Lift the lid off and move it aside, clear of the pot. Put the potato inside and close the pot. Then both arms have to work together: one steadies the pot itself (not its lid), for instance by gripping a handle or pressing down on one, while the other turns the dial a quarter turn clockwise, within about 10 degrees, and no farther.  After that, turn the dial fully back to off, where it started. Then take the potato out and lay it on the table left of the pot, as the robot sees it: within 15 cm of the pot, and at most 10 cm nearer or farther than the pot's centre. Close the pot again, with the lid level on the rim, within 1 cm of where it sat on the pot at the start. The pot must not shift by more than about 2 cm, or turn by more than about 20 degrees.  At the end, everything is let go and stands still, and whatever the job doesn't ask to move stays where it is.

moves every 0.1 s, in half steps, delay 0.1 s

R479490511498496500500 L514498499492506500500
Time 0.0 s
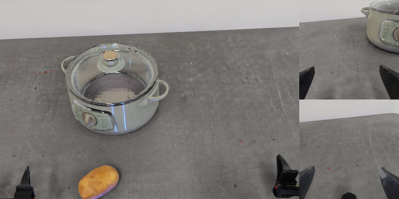C547 R577623327498526597599513499089 L426622319496526597600506502088

R457478522496490498500 L530494497484514501500
R446458533498490498500 L538492496480518501500
R446448537502492498500 L540494496480518503500
R448452537502492498500 L538496494478516503500
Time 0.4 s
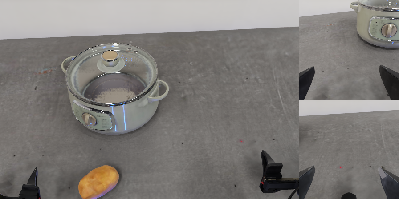C547 R568621330490532594599511507089 L432621319505535593600506493088

R446456537500490498495 L538496494478516503500
R442456537500488500495 L538498496478516503500
R440458537498488500500 L538500496478518505500
R440460537498488498500 L538500496480518505500
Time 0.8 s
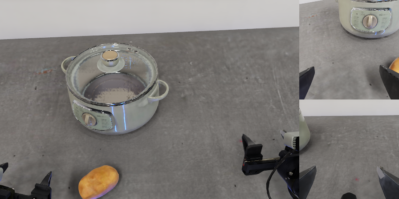C547 R556614336482535592598509516084 L440620318515549586598506480088

R440462537498488498500 L538500494480518505500
R440464537498488498500 L538502494480518507500
R438466537496488498495 L538502496480516507500
R436468537496488496495 L540504496480516507500
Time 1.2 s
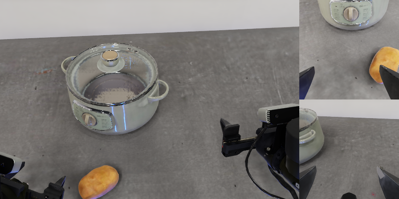C547 R545608343475538589597508524083 L448621317523560576594506467088

R436474535496486496500 L538504494480518507500
R436476535494484494500 L538506494480518509495
R434476535494484494500 L540508494480518509495
R432478535494484494500 L540508494480518509500
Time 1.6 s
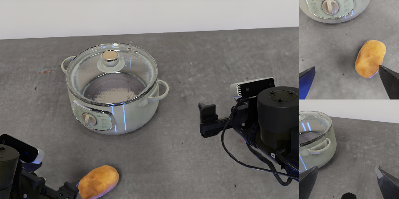C547 R533603350468541585595506532080 L455622316527571565589506456085

R432482535494484494495 L538508494482518509500
R432482535494484494495 L538510494482520509500
R434482533496484494500 L538510494481520511500
R434484533496482494500 L532508496486516509500
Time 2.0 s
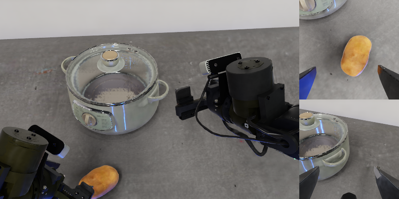C547 R520599357462545580591505541076 L463624315529581551583505445084

R432486535494482494500 L524508495490512507500
R432488535494484494500 L520506497492510506500
R432490535494484494500 L512504497494508504500
R430492535494482492500 L506502498
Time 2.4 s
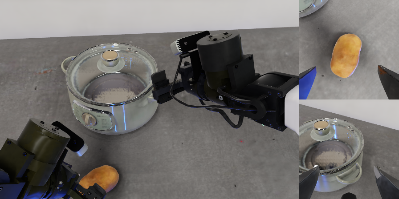C547 R507596363455549575587503550076 L467626314528585544579505439084

R432494535494482492500
R436496531494484492494
R445500525496486494494
R455502522496488494500
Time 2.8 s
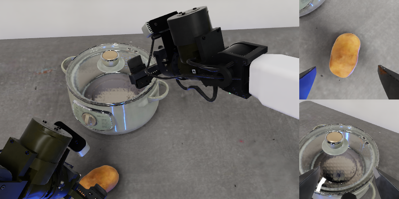C547 R495593370450553569581502558072 L467626314528586543578505438084

R463502518496490494500
R471502515496492496500
R475504513498492496500
R477506511498494496500
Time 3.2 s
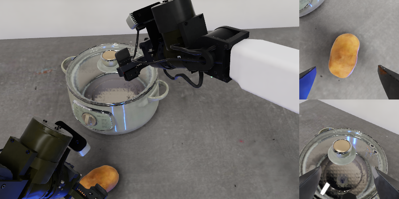C547 R489592373447555565578501563070 L467626314529586542578505437084

R480506509498494498500
R482506509
R484504509498496498500
R483506511
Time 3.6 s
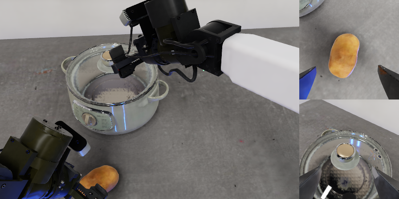C547 R486592374446556563576501565070 L467626314529586542578505437084

R486506507498496496500
R490508505
R494508502
R494508504
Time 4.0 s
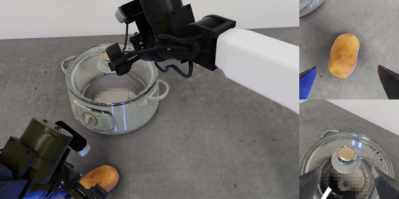C547 R484592375446557562575500566070 L467626314529586542578505437084

R494508504
R496508504
R496506502
hold
